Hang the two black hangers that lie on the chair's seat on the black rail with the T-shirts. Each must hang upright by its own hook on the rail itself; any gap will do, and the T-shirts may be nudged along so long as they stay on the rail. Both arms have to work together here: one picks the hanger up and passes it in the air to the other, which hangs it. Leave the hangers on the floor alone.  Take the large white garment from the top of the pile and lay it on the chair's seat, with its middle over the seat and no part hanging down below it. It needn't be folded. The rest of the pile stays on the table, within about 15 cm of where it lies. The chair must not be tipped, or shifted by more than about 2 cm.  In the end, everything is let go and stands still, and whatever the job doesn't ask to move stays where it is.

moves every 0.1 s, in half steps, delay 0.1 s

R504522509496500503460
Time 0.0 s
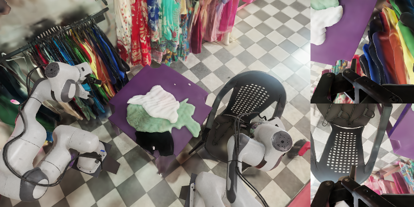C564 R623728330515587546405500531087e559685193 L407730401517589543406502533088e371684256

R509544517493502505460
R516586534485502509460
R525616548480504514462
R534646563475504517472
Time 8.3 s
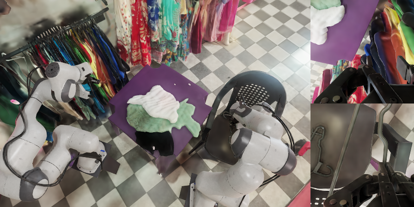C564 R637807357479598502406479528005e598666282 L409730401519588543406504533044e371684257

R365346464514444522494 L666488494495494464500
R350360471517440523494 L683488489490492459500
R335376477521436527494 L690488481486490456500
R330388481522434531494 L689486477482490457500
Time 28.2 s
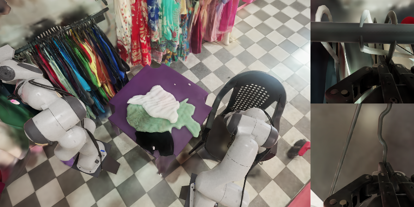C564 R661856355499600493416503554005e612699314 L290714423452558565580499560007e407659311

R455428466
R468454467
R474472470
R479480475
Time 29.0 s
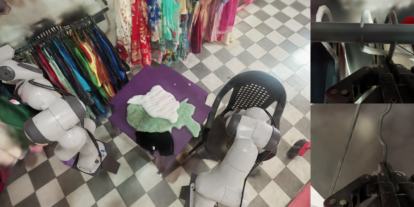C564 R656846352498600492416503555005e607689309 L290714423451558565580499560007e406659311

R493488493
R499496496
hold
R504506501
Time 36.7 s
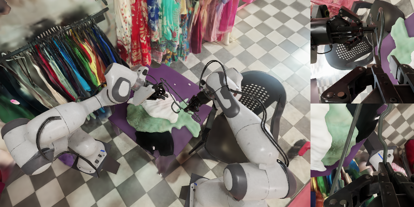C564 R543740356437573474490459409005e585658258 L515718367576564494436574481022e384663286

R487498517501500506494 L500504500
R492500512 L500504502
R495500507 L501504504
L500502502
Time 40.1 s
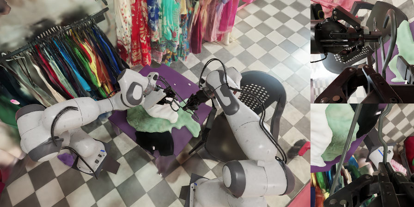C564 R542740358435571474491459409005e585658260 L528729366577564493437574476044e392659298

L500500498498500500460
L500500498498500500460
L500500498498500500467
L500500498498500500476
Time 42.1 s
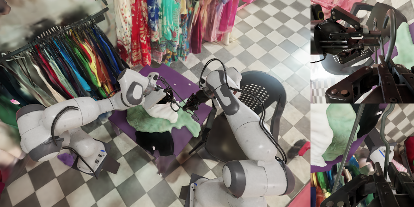C564 R542740358435572474491459409021e585658260 L528729366577564492436573475007e392659298

R500500498500498500523
R500500498500498500513
hold
hold
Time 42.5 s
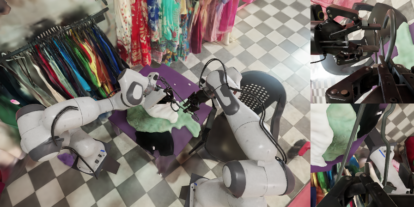C564 R542740358435572474491459409049e585658260 L528729366577564492436573475007e392659298

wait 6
R515482503
R530466511
R550442519
R566424528
R574414535 L484492513500492500493
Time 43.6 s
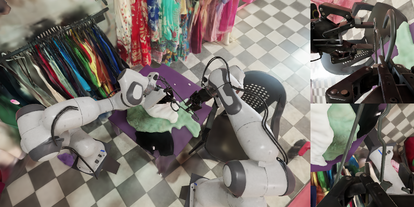C564 R546736359435572474491460409049e585658260 L528729366577564492437573475007e392659298

R576414539 L471486528496482499493
R565430555499500494500 L442472551489462498493
R551446570498502490500 L415464569483448497493
R525478579497502486500 L391456581479434496493
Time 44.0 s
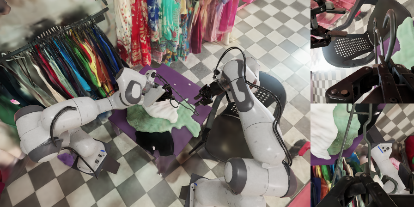C564 R557723363435572477490462408049e586659262 L526726372578563499440573468007e391660296

R501504583497504482500 L376452586477426496493
R486524576495504483500 L363452586477422496493
R475532572497504482500 L357454583477422494493
R468536571499504482500 L350458579476420492493
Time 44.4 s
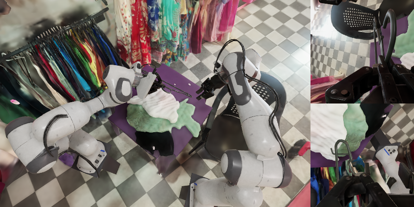C564 R558722371439576478487463408049e585660269 L510717387577561520459570442007e388663285

R466534567501506482500 L345462573476420490493
R463536566503506481500 L339466566478420490493
R461538566503508481500 L336468561477420488493
R457542565503508481500 L331472554479420486493
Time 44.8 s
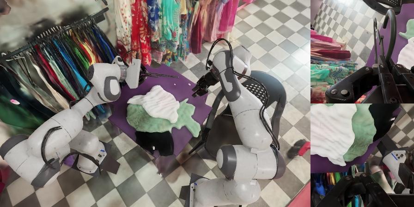C564 R554727378445581479483465408049e582661274 L489709401568559542491565424007e388669272

R451546566504510479500 L326476546479420484493
R445552565504510477500 L320478537479420484493
R438556562504510477500 L316480530478420482493
R432560559505510475500 L312482518482422481493
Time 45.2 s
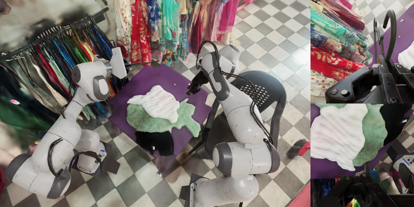C564 R547734385452586483478469408049e580662277 L464702411553558562528557422007e396678260

R430564560505510475500 L311482512484422479493
R423568557507512472500 L309486501486424478493
R419572556507512472500 L310486494485424476493
R416576552507514470500 L310488486487426476493
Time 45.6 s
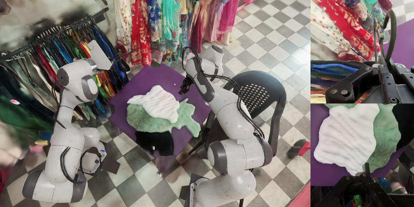C564 R538743390463592487471475408049e575664281 L436696415533557575562547437007e409687253

R414576550507514470500 L311490480489426476493
R414578550507514470500 L312492472491428475493
R412576553507514472500 L313494465493428475493
R412576555507514472500 L315496457495428474493
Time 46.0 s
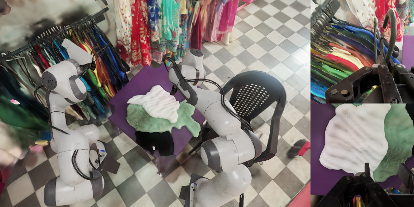C564 R526753395476597492464483408049e569667286 L408692414512557582586536463007e423695252

R411578557509514472500 L318496450498430476493
R411578557509514472500 L320498442500430476493
R409578557509512472500 L324500437500432476493
R418568554508512476500 L328502428502432475493
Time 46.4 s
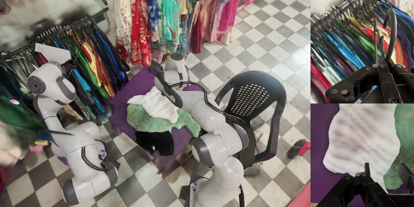C564 R513765400491600496457493410049e560673293 L376688408487555582597523500007e438700259

R430560550508510478500 L330502426502434475493
R453540541506508487500 L333502421504434475493
R470524534504508491500 L335504419504434475493
R482510526503506495500 L346504425504440475493
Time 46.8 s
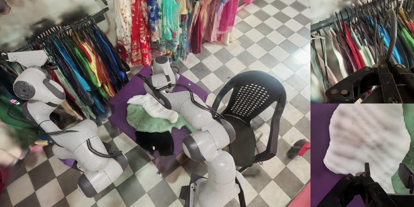C564 R505772403498600498455498411049e554678297 L354686398468554578595513529007e447701268

R489504520504506497500 L355504431504444477493e546464616
R490502514504504497500 L383502450503456481493e532460610
R492504512 L404500465501464484493
R492506510 L443498488501478486493
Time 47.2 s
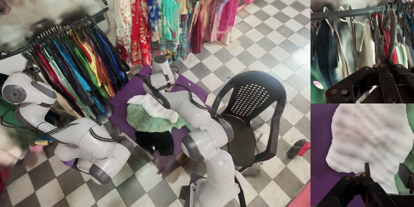C564 R505772405499600499454499411049e553679298 L333686387453555569584505554007e454699281

R493508507 L474500505500490488493
R495506505 L495502515500496490493
R496504503 L501504516501500492493
L503504516499500492493
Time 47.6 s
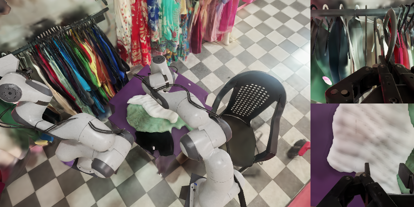C564 R504773406500600500453500412049e552680299 L327685384449556566580503560007e455696287

L503504516499500492493
R502496500 L503504514499500494493
L499502508
L496502503
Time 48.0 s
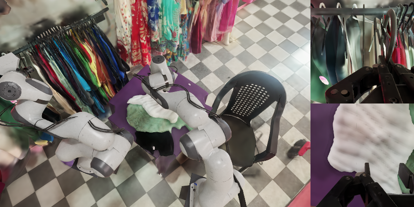C564 R503773406500600500453500412049e552681299 L328685386451557566580501560007e455695288

R501500496
R501500496
R501500496
R501500496
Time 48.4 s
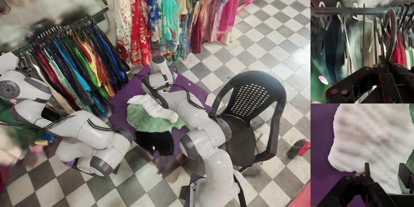C564 R503773406500600500453500412049e552681299 L327686386451558565580500560007e455694288

R501500496
R501500496
R501500496
R501500496
R501500496
R502522498 L492520512
R502546500 L480540524
R501582504 L460564546500498502493
R498612509 L441582564e468444538
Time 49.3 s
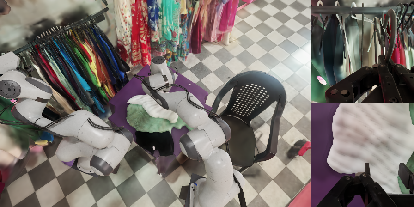C564 R504776406501600500453500412049e552681300 L327687388451558565580499560007e454693289

R496632513 L427584580e448418548
R495642515 L418580586
R495630517 L413562589
R495616517 L411546594
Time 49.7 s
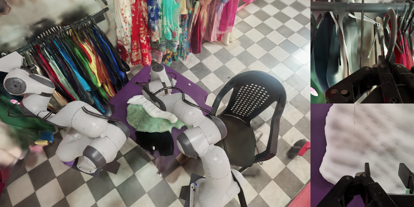C564 R504794406502600500453501412049e549686303 L319699399450557565579499561007e449685295

R495584515 L421524590
R494558513 L430510582
R494534513 L448502558
R494522511 L464496535
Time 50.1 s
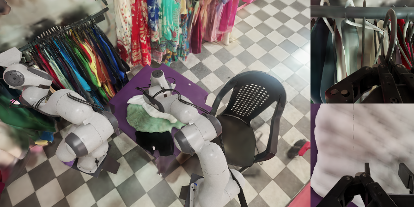C564 R505807407503600500453501412049e547691307 L310704410451558565579499561007e437673302

R492518512 L479494516
R494520511 L487492506499500506493
R494518509 L490494502499500506493
R494518509 L492496501499500506493
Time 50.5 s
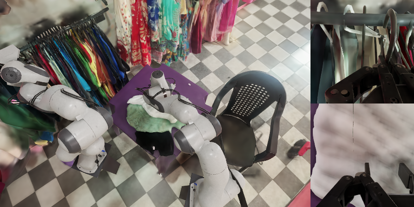C564 R505808407502600500453501412049e547692308 L308704414451558565579498561007e433670304

R494516509 L492498499
R494516509 L494500499
R494516509 L496502501
R494516509
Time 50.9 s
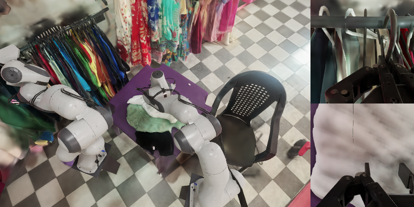C564 R505808407502600500453501412049e547692308 L307703414450557565579501561007e433670305

R494516509
R496516509
R495514507
R495514505
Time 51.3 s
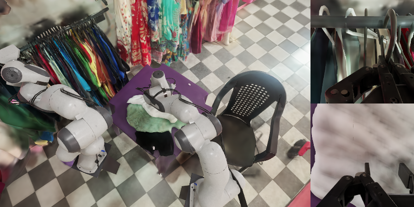C564 R504809407501600500453501412049e548692308 L306704414450557565579501561007e432669305

R495512505
R495512505
R495512505
R497512505
R497512505
R497512505
R497512505
R497512505
R497512505
R497508505498502500460 L490500512
R497504505498502500460 L482502524
R496504503498502500460 L472502536
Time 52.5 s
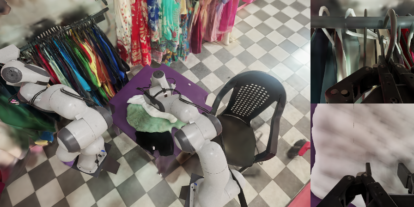C564 R504809408501600500453501412041e548693308 L306703414450557565579501561007e432669305

R494498503498502500464 L463504543
R494494501498500500471 L458504548
R494494501498500500471 L456504551
R494494501498500500471 L456502551
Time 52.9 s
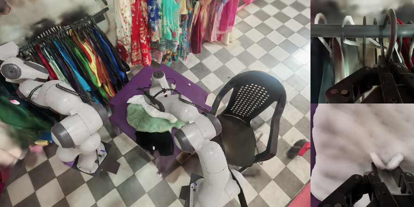C564 R505810408501600500453501412028e548693309 L303704420450557565579501561007e427666309

R494494501 L456502551
R494478501 L464514539
R496464499 L471526528
R499436496 L481538516
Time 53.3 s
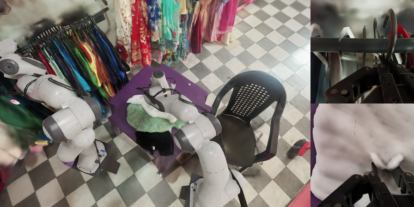C564 R504809409500600501453501412028e548693309 L298705426450557565579500561007e420663313

R503412493 L487544508
R510374488498502500474 L495544505
R517344485498502500475 L501548504
R523324482498502498475 L504538501
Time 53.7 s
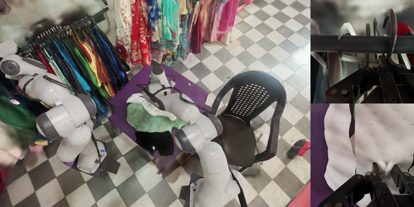C564 R503800410499600501453500412024e549691307 L295710428450557565579500561007e415661315

R529316478 L506526497
R542320474 L505516495
R554328472 L505510493
R589356463 L507508493
